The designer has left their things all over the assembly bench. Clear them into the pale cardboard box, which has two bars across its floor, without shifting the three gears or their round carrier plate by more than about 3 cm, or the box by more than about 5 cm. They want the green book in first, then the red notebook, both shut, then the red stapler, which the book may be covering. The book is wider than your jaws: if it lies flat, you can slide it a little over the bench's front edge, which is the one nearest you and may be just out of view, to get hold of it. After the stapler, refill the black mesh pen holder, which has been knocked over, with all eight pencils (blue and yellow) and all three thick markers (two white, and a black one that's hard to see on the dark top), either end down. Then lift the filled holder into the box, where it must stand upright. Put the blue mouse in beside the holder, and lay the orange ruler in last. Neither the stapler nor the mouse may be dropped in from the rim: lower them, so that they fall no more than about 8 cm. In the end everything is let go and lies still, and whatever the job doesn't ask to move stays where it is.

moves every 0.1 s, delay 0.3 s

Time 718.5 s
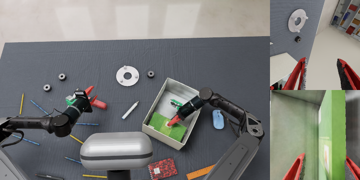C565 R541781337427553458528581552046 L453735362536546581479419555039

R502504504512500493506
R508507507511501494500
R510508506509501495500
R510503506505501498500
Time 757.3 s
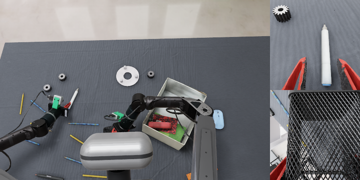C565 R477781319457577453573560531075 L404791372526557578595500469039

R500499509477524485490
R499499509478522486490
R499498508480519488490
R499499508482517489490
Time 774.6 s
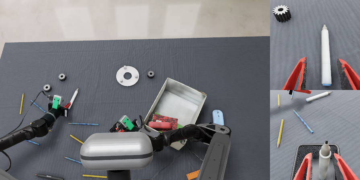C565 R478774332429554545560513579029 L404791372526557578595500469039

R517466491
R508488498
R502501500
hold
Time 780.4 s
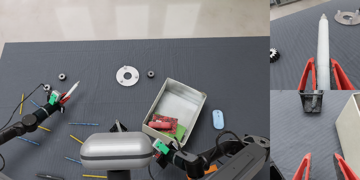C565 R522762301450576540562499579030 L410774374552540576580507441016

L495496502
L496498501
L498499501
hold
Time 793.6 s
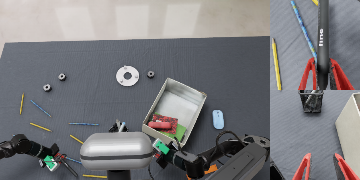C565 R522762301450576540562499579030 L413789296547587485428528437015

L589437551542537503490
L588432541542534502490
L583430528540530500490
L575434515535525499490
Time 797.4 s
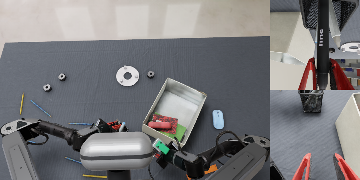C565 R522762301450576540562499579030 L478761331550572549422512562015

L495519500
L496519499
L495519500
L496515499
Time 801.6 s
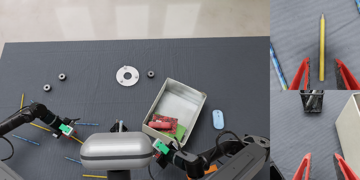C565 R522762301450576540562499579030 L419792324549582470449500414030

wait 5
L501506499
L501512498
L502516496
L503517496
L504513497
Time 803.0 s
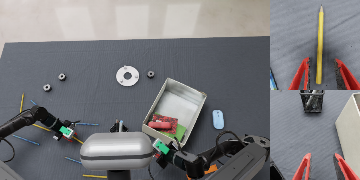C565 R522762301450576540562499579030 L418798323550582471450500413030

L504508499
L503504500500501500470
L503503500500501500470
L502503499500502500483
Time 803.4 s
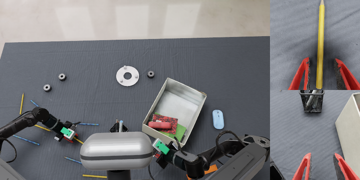C565 R522762301450576540562499579030 L418802323550582471450500413030

L501503498500501500494
L501503498500501501494
L501503498499501501494
L501503498
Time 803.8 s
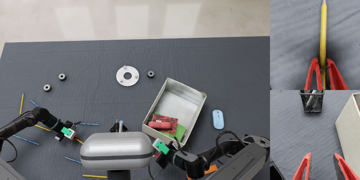C565 R522762301450576540562499579030 L419802323550582472450501414006

L501503499
L501503498
L501502499
L501478499
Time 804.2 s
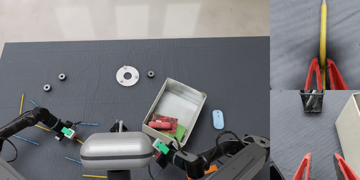C565 R522762301450576540562499579030 L419802323550582471449501414006

L501454499
L510452503508505499494
L511465509515509501494
L518475506516512501494
L521477504516513500494
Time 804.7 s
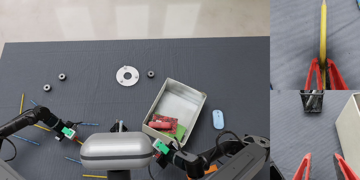C565 R522762301450576540562499579030 L421794322548582469447500415006

L523476505516513500494
L522476505516513501494
L523477505516514501494
L525477504516514500494
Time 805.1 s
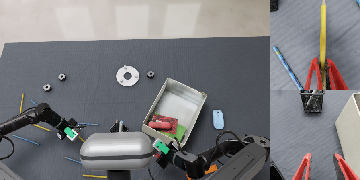C565 R522762301450576540562499579030 L427786323542589480434514426006

L525477503516514500494
L524477502516514501494
L524477502515514501494
L525477502515514501494
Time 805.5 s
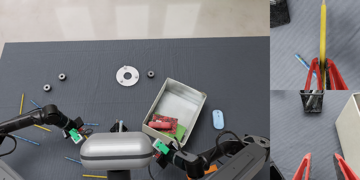C565 R522762301450576540562499579030 L435780325537593492422526444006

L524477503516514501494
L524477502516514501494
L524478501515514501494
L525478501515514501494
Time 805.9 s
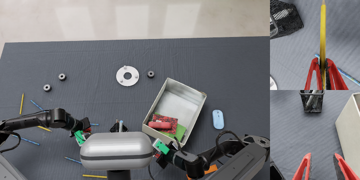C565 R522762301450576540562499579030 L443773327533594506412533465006

L525478501515514501494
L524478501516515501494
L524479501516515501494
L524479500515514501494
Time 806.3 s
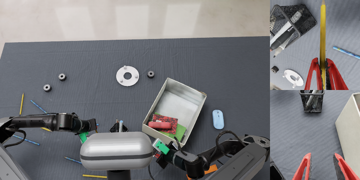C565 R522762301450576540562499579030 L452766328533592519407536489006

L524479500515514502494
L524478500516515502494
L525478500516515501494
L524479500515515501494
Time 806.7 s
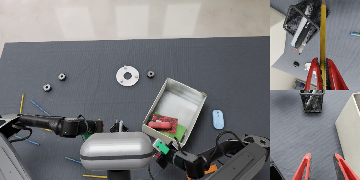C565 R522762301450576540562499579030 L460759330535588532406533513006

L523480500515514502494
L523480500515514502494
L524479499515514502494
L524479499516514501494
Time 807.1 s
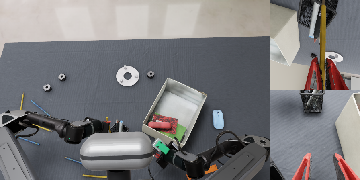C565 R522762301450576540562499579030 L469752331540581543410525537006

L515486498510509501494
L506495497503504501494
L500498499
L499498499
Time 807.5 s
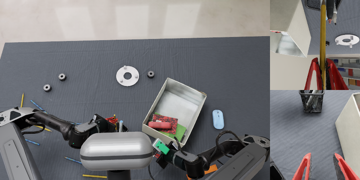C565 R522762301450576540562499579030 L477745332546572551418513555006

L499498499
L499498499
L499498499
hold
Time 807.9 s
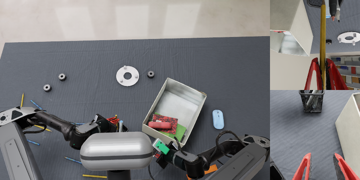C565 R522762301450576540562499579030 L478745332547572552419511557006

hold
hold
hold
L499506500
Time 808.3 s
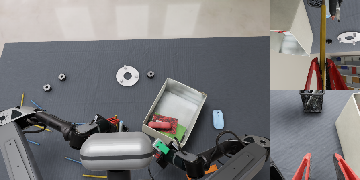C565 R522762301450576540562499579030 L478745331547572551419511558006

L499512499
L499517498
L499519497
L498519498
L498519498
L497514500
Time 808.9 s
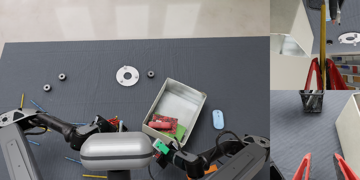C565 R522762301450576540562499579030 L479748331547571552420510559006

L497515500
L497516501
L496519500
L496519499
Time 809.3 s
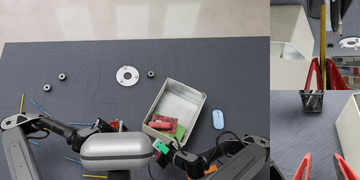C565 R522762301450576540562499579030 L479753330548572551420511559006

L496519500
L496520500
L496515500
L497515499
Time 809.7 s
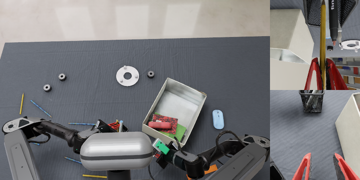C565 R522762301450576540562499579030 L479758329548571551420511559006

L497516500
L497519499
L497520498
L497519498
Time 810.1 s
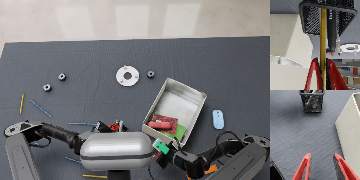C565 R522762301450576540562499579030 L478763329547571552420510559006

L497519498
L497515500
L497511500
L497508501
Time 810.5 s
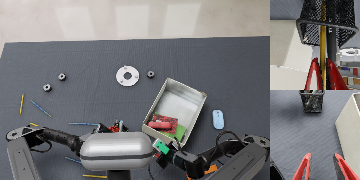C565 R522762301450576540562499579030 L478769329547572552420510559006

L497506501499499500516
L497504501499499500516
L498503501500499500512
L498502501
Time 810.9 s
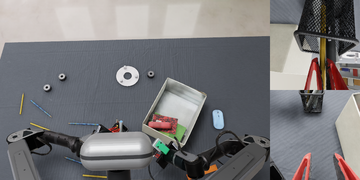C565 R522762301450576540562499579030 L478772328547572551420511559007

L491481494
L484459487
L476455497496496501511
L471465512491492503511
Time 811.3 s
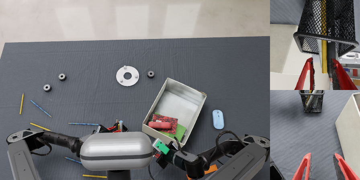C565 R522762301450576540562499579030 L477772327547572551419512558020

L467470521489489504506
L467470523490489504500
L478479518496493503500
L490488513501496501500
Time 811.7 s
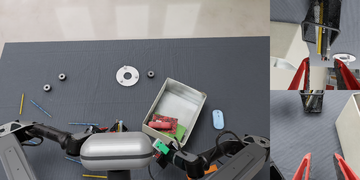C565 R522762301450576540562499579030 L469760324543580543416518551031

L498498504
hold
hold
hold
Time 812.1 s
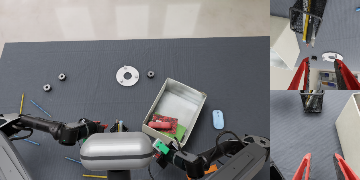C565 R522762301450576540562499579030 L462754328537583541412518543031

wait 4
L498503501498498500500
L493510504492494500500
L486521507485487499500
L478530511479479498500
L471537511473473498500
L466541511469468497500
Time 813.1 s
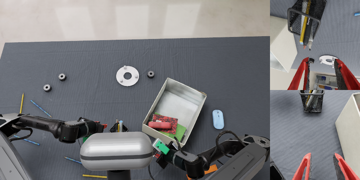C565 R522762301450576540562499579030 L460756330536586537409522536031

L463541511467463495500
L461540510466459493500
L459537512466456492500
L458533514468454492500
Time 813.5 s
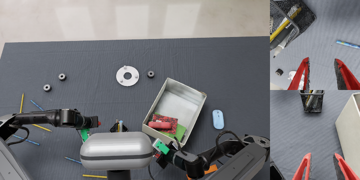C565 R522762301450576540562499579030 L450770333531594514406533488031

L457529516471454492500
L457525516475457492500
L458522516479461493500
L462518514484467494500
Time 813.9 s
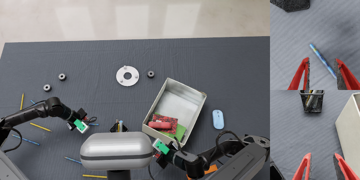C565 R522762301450576540562499579030 L436783338543590494439524425031

L470514511488475496500
L480509506493485498500
L492504502497494499500
hold
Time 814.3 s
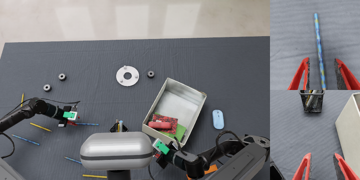C565 R522762301450576540562499579030 L421790344556583496486505401031

hold
hold
hold
L503505499
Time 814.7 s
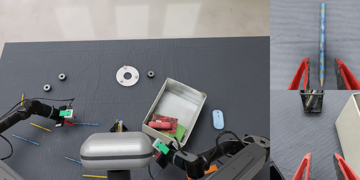C565 R522762301450576540562499579030 L417791344557582498495500400031

L505511499
L507515497
L509516497
L510514497
L510514498
L509515499
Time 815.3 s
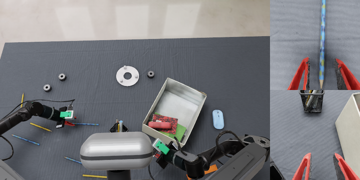C565 R522762301450576540562499579030 L418795344557582498497500400031

L509514499
L507511499
L506507499
L505504500500501500469
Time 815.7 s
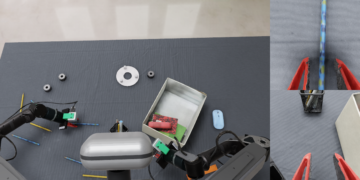C565 R522762301450576540562499579030 L420800344557582498497500400031

L504503499500501500469
L504503497500502500482
L503503497500502500494
L503503497499501500494
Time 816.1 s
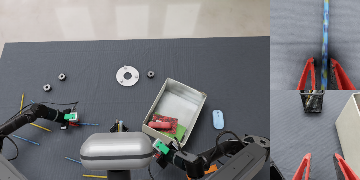C565 R522762301450576540562499579030 L421802344558582499497501400012

L503503497499501500494
L503503497
L503502497
L502502497
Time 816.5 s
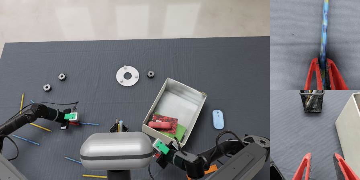C565 R522762301450576540562499579030 L421802345558582499497501400006

L502502497
L502478497
L502454497
L509441501507507501494
L512439507514512502494
L519444502515516502494
L522445500514517502494
L522445500514516502494
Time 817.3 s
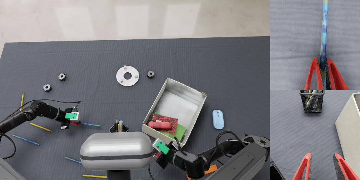C565 R522762301450576540562499579030 L426790341556582495489502401006

L524445500514516502494
L515463502510510501494
L507480505505504500494
L500492504
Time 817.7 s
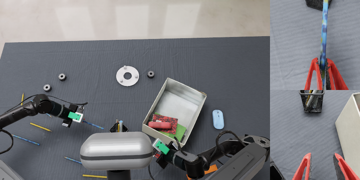C565 R522762301450576540562499579030 L434772339552585496466516407006

L499494503
L499494503
L499494503
L499495503
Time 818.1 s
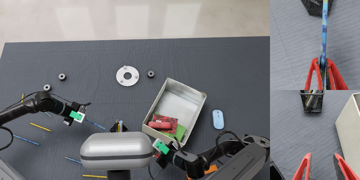C565 R522762301450576540562499579030 L437766339551586497459521411006

L499497502
L499498501
hold
hold
L502499500503503500494
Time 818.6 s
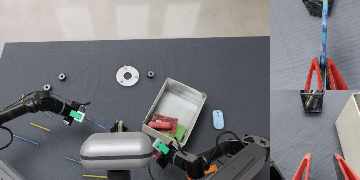C565 R522762301450576540562499579030 L437765340551586498460522411006

L509498500510511501494
L519494500519522503494
L529489498527533505494
L540483497534541506494
L547477495539546506494
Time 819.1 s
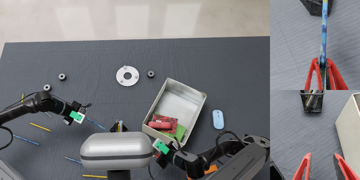C565 R522762301450576540562499579030 L438764340549587501450529418006

L552471491542548506494
L555466487544548506494
L554463482543546505494
L550463478539541503494
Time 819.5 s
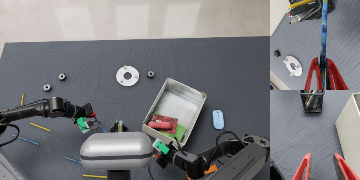C565 R522762301450576540562499579030 L452758341545587519415548479006

L542466477533534502494
L533473479526526501494
L521482485516516501494
L510493492506507500494
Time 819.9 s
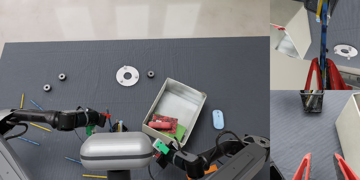C565 R522762301450576540562499579030 L471744336555575537422530555006

L504497497
L502499498
L502500498
L502500499
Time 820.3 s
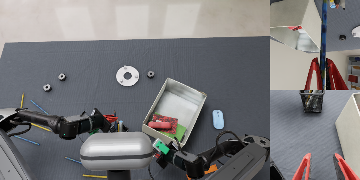C565 R522762301450576540562499579030 L478738332561569540434516573006

L502500499
L501500499
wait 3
L500506499
L500512498
L499517497
L499518497
L498518498
L498519498
